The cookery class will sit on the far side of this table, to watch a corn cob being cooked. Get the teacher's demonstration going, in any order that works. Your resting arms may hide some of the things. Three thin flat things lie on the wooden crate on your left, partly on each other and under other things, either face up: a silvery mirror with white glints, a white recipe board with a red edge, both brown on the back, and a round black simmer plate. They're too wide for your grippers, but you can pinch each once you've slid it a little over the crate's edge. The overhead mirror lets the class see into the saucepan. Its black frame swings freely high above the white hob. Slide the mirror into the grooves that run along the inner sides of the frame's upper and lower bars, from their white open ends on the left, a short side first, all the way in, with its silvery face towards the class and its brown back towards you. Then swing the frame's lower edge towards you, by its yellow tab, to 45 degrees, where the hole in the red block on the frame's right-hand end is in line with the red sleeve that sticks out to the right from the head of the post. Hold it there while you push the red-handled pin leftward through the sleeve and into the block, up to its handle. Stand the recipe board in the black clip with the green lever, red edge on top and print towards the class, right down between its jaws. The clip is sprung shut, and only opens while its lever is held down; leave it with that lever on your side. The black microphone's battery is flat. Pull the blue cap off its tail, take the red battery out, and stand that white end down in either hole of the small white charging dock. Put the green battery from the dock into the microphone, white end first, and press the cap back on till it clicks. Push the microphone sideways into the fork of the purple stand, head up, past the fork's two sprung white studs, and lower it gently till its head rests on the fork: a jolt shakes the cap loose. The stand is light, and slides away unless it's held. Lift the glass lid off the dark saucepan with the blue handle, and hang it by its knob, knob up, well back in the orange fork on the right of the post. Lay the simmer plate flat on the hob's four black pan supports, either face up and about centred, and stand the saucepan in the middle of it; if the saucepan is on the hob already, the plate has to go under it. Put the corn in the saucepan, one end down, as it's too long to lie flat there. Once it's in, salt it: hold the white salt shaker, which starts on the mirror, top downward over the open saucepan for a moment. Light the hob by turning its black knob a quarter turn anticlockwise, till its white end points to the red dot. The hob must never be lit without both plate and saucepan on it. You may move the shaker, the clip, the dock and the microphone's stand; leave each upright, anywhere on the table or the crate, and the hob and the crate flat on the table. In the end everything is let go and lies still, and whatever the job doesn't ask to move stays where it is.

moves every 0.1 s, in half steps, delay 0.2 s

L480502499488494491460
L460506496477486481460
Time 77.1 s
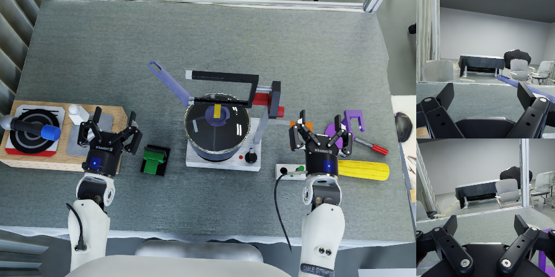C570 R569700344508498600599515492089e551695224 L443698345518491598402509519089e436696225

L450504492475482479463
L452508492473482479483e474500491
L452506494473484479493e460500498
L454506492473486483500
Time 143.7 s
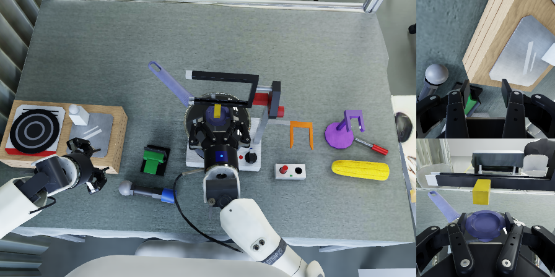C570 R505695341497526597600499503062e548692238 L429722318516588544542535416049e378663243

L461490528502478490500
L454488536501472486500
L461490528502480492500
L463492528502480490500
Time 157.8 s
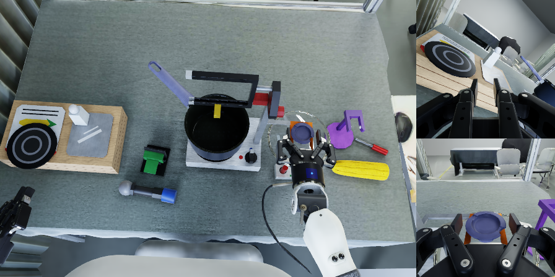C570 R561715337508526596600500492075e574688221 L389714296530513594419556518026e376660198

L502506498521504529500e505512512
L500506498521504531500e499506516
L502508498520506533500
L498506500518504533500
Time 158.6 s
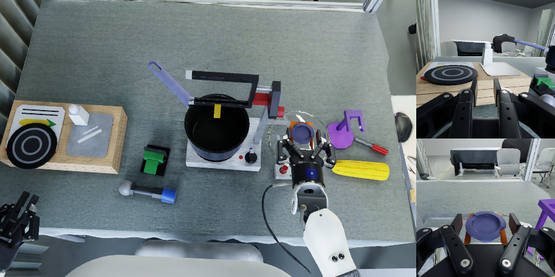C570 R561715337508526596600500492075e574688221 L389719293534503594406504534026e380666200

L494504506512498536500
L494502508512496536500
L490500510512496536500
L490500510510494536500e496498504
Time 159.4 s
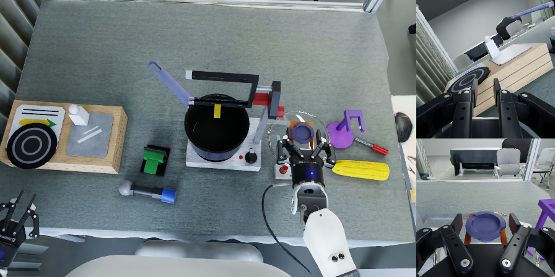C570 R561715337508526596600500492075e574688221 L385721295528505596417450526026e381668200

L492502510510494536500
L491502512508492536500
L491502512510492536500
L490500510510494536500
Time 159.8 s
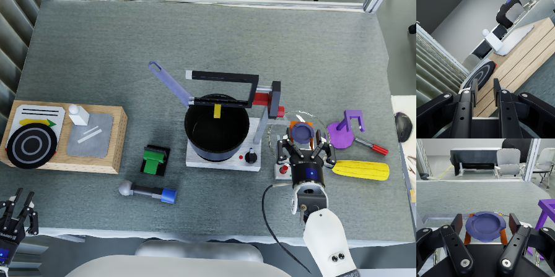C570 R561715337508526596600500492075e574688221 L383722297522506597434428520026e382669200

L490502510508494536500
L489500513510494536500
L491502512510494536500
L489502513510494536500e501508518
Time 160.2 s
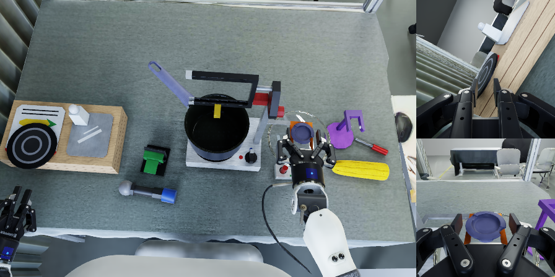C570 R561715337508526596600500492075e574688221 L380722298516506599456411512026e382670201

L489500513510494536500
L491500512508494536500
L491500512508494534500
L493502514507494526500
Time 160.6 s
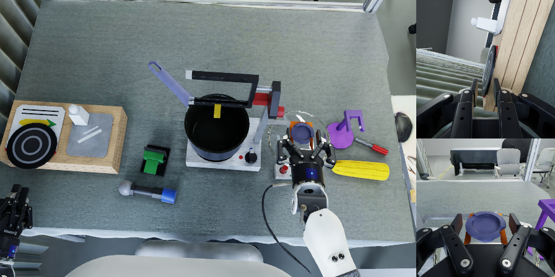C570 R561715337508526596600500492075e574688221 L378723300510503599481402505026e384672204

L493502518507496520500e524526509
L499504522504498510500e526528509
L497506520
L499504520
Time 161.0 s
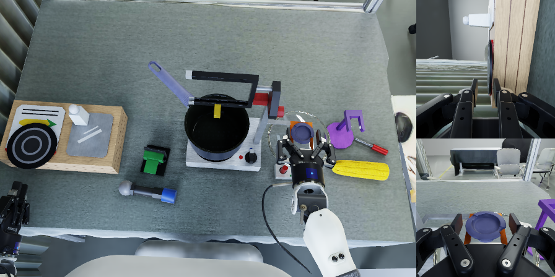C570 R561715337508526596600500492075e574688221 L377724302508501600499400501026e386675206

L499502518502500502500
L501502518
L503502518e518516509
L503502516e520518507
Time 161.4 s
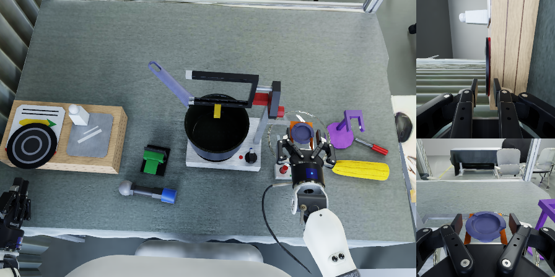C570 R561715337508526596600500492075e574688221 L376726305507501600500400501026e389678209

L498500510
L498496506
L500496504
L500496504
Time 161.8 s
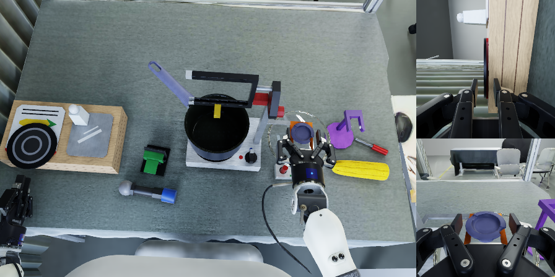C570 R561715337508526596600500492075e574688221 L377727307507501600500400501026e391681210

L500496502
L500496502
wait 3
R497484476 L499500514
R496466450 L499500526
R498468448 L503498528500500502500
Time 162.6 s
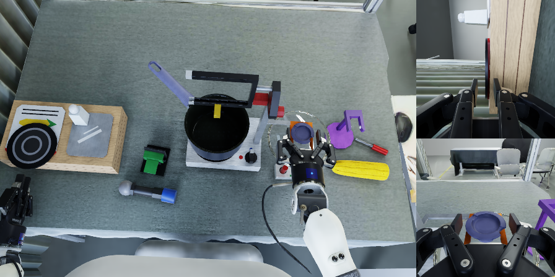C570 R561714336508526596600500492075e575688220 L377726307507500600500400500026e391681210

R488474458496492496460 L505500532
R478474463494486494460 L504500538
R465478474492476492464 L503498526502498500474
R453488484488470491483 L504498510502500500474
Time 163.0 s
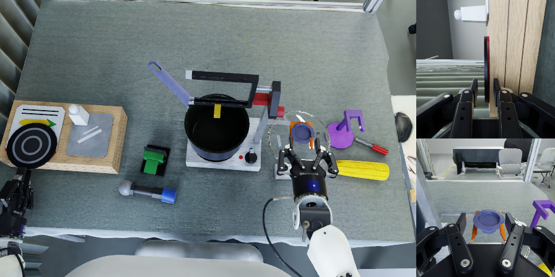C570 R559708327505527596600499495054e579686213 L377726313506501600501400501026e392681214

R452488494487468489494 L502502500500500500486
R448486498489468488500 L502500500500500500495e510508498
R448486498489468486500 L502500500500500500495e512508497
R448486498487468489500 L502500498500500498495
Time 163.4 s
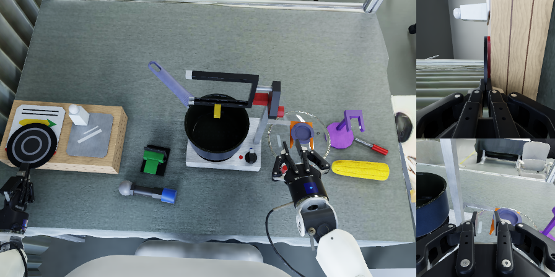C570 R549706323487537592598492517029e585682214 L377726315506500600501400500005e392682216

R450484500487468489500
R448484500489468488500
R448484500489468488500
R448484500489468488500
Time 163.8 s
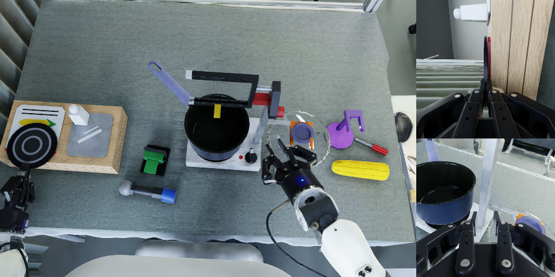C570 R538705322470548583591487540029e590678221 L377726315506500600501400500005e393683216

R450482502489468488500
R450484502489468488500
R450486502489468488500
R448486500490468490500
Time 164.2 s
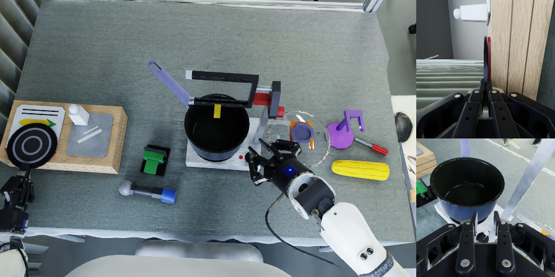C570 R527703321457558569578486561029e591676231 L377726315506500600501400500005e394683216

R448484502490468490500 Le510506500
R448484502487468489500 Le510508500
R448482502489468488500
R446482502490468490500
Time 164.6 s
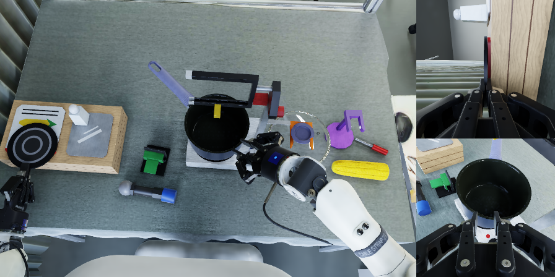C570 R516702319447568551560487579029e588673242 L377726315506500600501400500005e394683216

R448486502490468490500
R450484502490470490500
R456492504492476492500
R462500506496482494500
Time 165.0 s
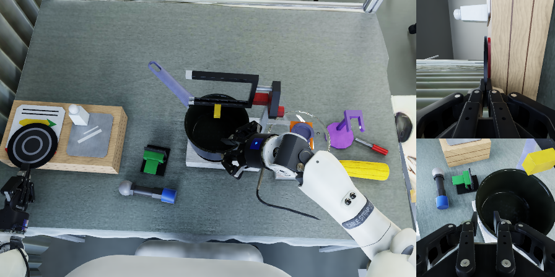C570 R506700318443576531539492592029e583670255 L377726315506500600501400500005e395684215

R478502505498490496500
R486506505
R490514506
R488516505
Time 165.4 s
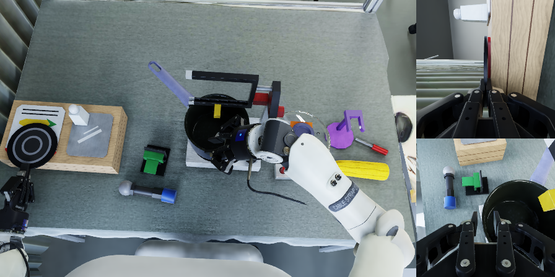C570 R500701319444580522529494596029e577668262 L377726315506500600501400500005e395684215

R490514502
R490512500
R490512500e500490510
R490512502e500488510
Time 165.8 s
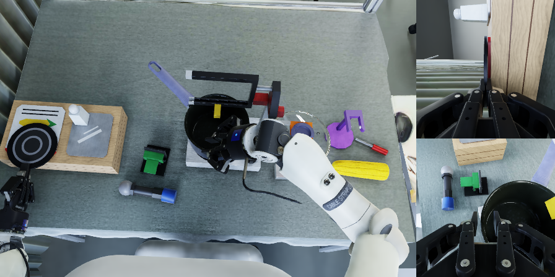C570 R498704320444580522529494596029e575669263 L377726315506500600501400500005e395684215

R498508506
R498502504 Le508506502
Le508506502
hold
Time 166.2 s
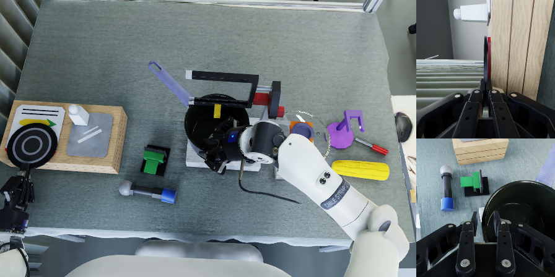C570 R496706320444580522529494596029e575668264 L377726315506500600501400500005e395684215

hold
hold
hold
R500516502500498500500 L500490492
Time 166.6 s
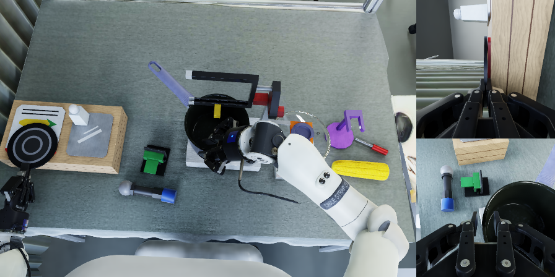C570 R496706320444580522529494596029e575668264 L377726315506500600501400500005e396684215

R502534500 L499478486
R502544496 L503478486500502500495
R500546494 L510484490500504498495
R500528496498500500471 L538486492498510492495
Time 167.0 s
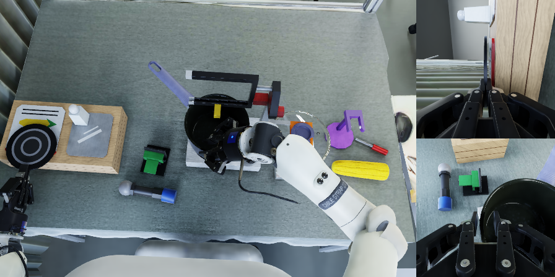C570 R496710321443579522528493596029e574669263 L378724314506501600500400501005e395683212

R500510496498500500471e506490508 L560484495493516488495
R500502498498498500483e508484510 L558486495493516488495
R502502498500498498492 L556486493495514488495
R502502498500500500492 L566486495493516488495
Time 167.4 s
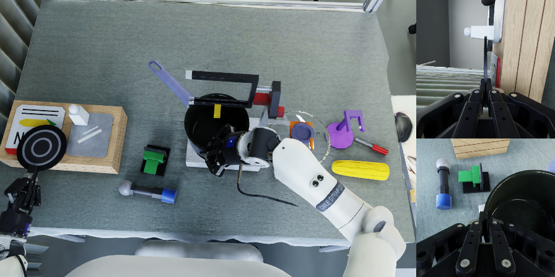C570 R496714320443579521528494596009e574670263 L386721312515503599494400504005e393681207

R502502498500500500492 L574486495493520486495e483484489
L548488496498514492495e484488497
L548490496496512494495
Re508486508 L560488497494514492495
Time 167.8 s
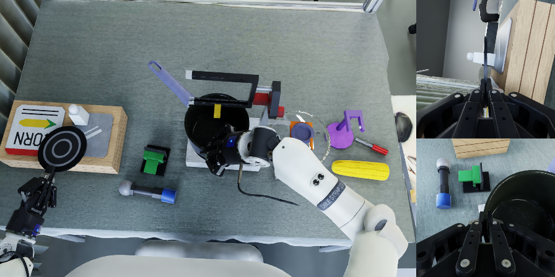C570 R496714320443580521528494596009e575669263 L399719311526506596486401509005e391679204

Re508484510 L572486497494516490495
L546490498496510494495
L550490500496510498495
L562492501494510502495
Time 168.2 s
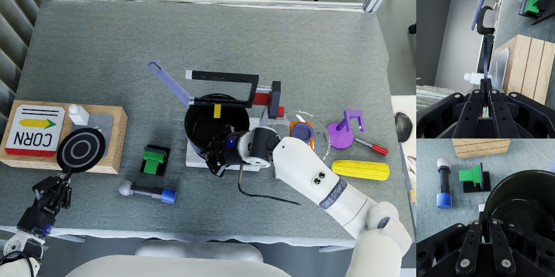C570 R496714320443580521527494596009e576667264 L411717311536508593482403516005e390678203

L574488501494512502495
L548490502496508500495e492496508
L548492508498504508495e497500512
L561496511499502516495
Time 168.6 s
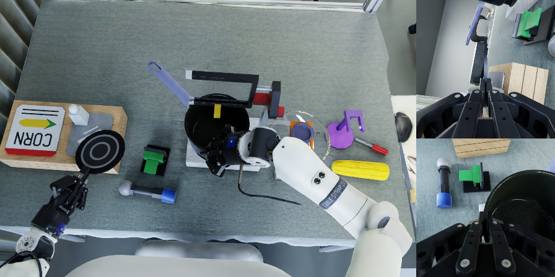C570 R496714320443580521527494596009e576667264 L423717310542513590484404522005e390678203

L577492513499504516495
Re504488508 L552492510500502510495
Re504488508 L551492514508498508495
L561500519512496509495
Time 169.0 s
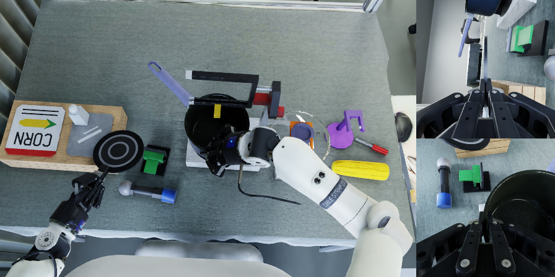C570 R496714320443580521528494596009e576667265 L435717311542520589494403525005e392680206

L571500521512498505495
L549498518510498504495
L541498518512498501495e519516527
L537498518514496501495e515514531
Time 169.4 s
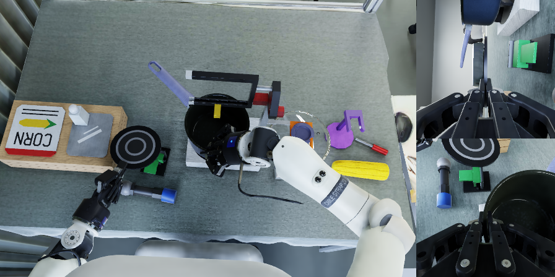C570 R496714320443580521527494596009e576665265 L446717314539517590500402518005e399685208

L537498516514498501495
L529498513510500500495
L523498511508498500495
L519496511508498500495
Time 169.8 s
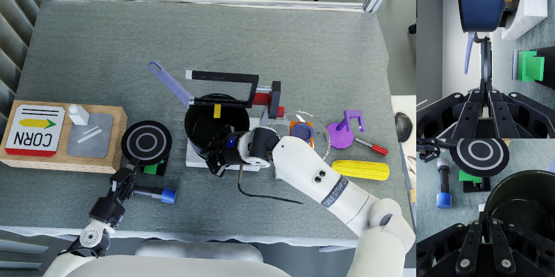C570 R496714320443580521527494596009e576665265 L453718316537510592501401510005e403688212

L516496509506498500495e495500528
L514496509506498500495e487496533
L514496509508502502495
Re504490506 L514496509508500500495
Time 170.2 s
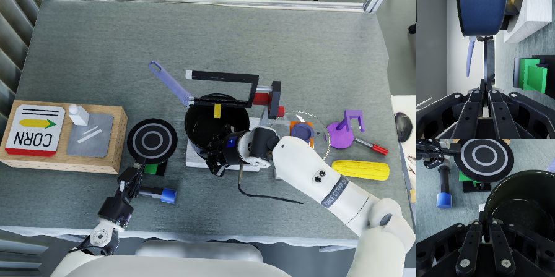C570 R496714320443580521527494596009e576665265 L457719317536506593501400506005e405689215

Re504490506 L510496508
L506494506e493498516
L502494504e489494515
L500494504
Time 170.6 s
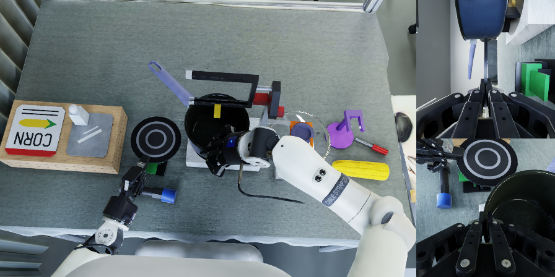C570 R496714320443580521528494596009e577664266 L459719318536503593501400503005e405690218

L500494504
L498494504
L500496502
hold
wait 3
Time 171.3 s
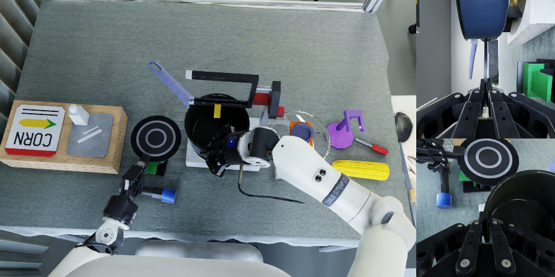C570 R496714320443580521527494596009e577664266 L459718319536503593501400502005e404689220

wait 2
R500484500504500498491
R500470500508500496491
R498458504510500498492
R498454506512500499492
R496448508514500499493
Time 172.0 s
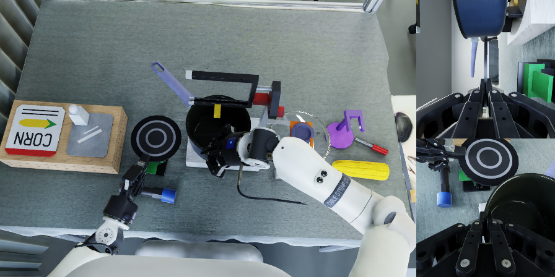C570 R497712319446581523527491596008e578663266 L459718319536503593501400502006e404689220

R496446510514500497493
R494462508510500500493
R494478508506500502493
R496488508
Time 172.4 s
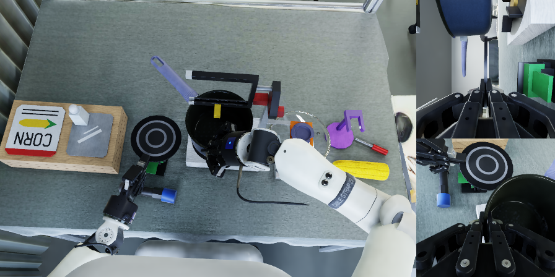C570 R497705319448581528527485595008e580661266 L459718319536503593501400502006e404689220

R496488508
R496488506
R496486506
R496488506
R498494504
hold
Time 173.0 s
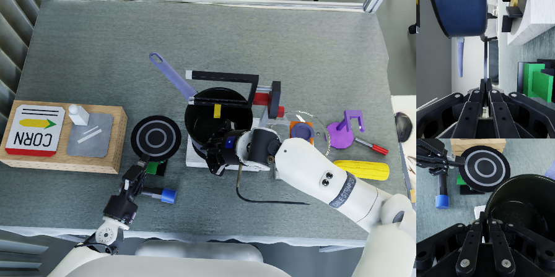C570 R496704320448580529527483595008e580661267 L459718319536503593501400502006e404689220

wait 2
L512514499492500504495
L524526501486500507495
L534520500490502502495
L538510502494500500495e507502528
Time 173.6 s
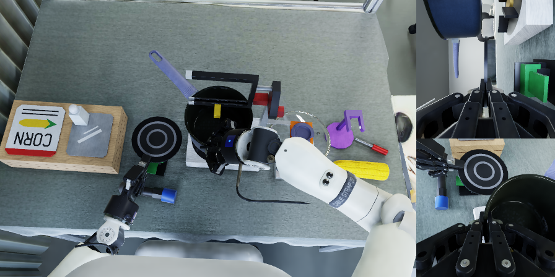C570 R496703320447580530527483595008e580661267 L460720319535507593503400506006e405689220

L554506504e516504535
L570502507
L560500505
L558502503
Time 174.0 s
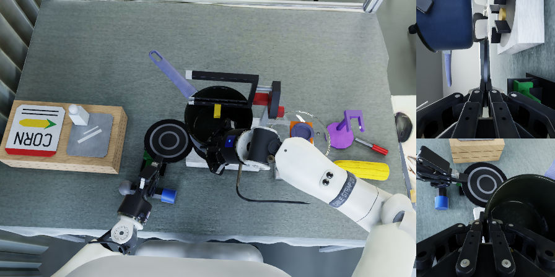C570 R496703320447580530527483595008e580661267 L469722319535511593504401510005e408691225

L564504505e532506541
L560500503e522500545
L560496507
L568500507
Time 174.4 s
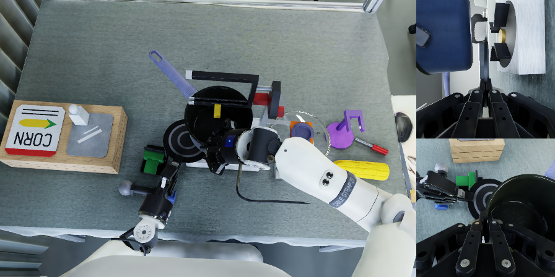C570 R496703320447580530527483595008e580661267 L481723320535511593504401510005e416693230

L560500503
L544502506e524496539
L536508506502500500495e520492545
L535510512510504500495
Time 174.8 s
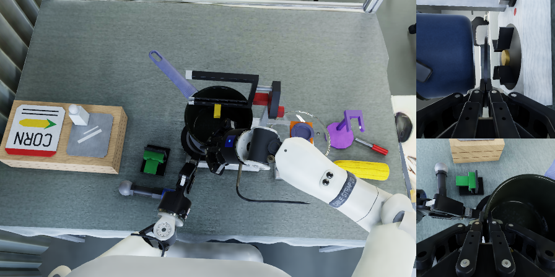C570 R496703320447580530527483595008e580661267 L492723321535511593504401510005e423694235

L527518515512502497495
L519520513508500498495
L516514509506500498495e526492533
L510512504e512490534
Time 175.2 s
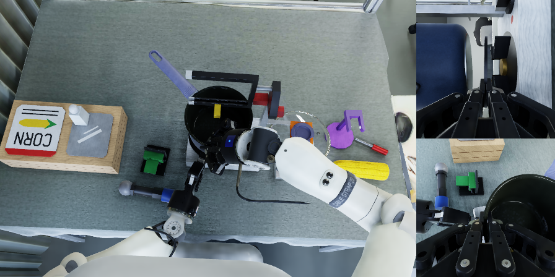C570 R496703320447580530527483595008e580661267 L497726323535505593502400504005e429693241

L506508504
L504508502500502500514
L504510500500502500510
L502506500500500502507
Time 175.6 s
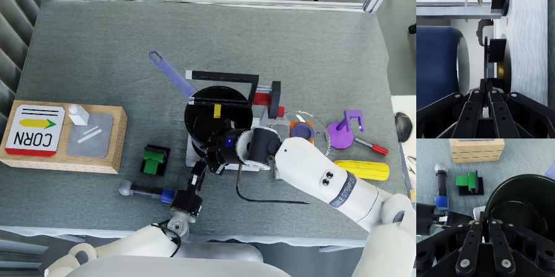C570 R496703320447580530527483595008e580661267 L499728324535503593501400502006e432692246

L502504498e498496510
L500504494498500500507e495496512
L498504490500502500507
L495506486500502502505
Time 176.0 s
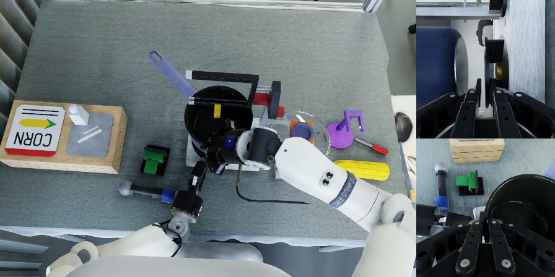C570 R496703320447580530527483595008e580661267 L499729324535503594501400502016e432692246

L493508484
L493510484498504502500
L491510484498508502500e476494509
L491508482498512500500e471492513
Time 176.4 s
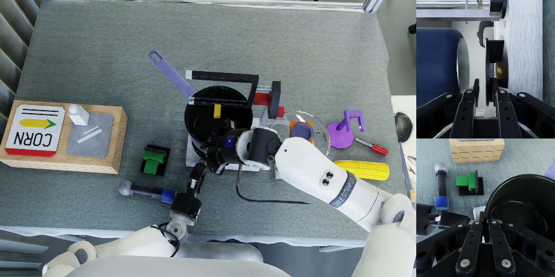C570 R496703320447580530527483595008e580661267 L498729322537502593501400501021e430691247

L491502486500512502500
L491502486500512502500
L491504486500512502500
L489504488500512502500
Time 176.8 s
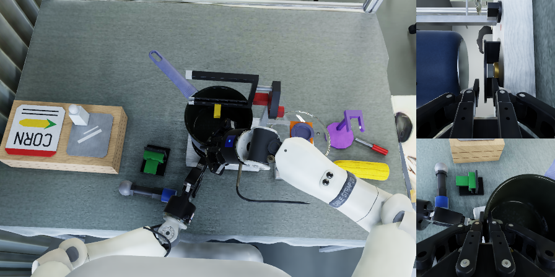C570 R496703320447580530527483595008e580661267 L497729319543502590501400502021e425690248

L494504490498510500500
L496504496
hold
hold
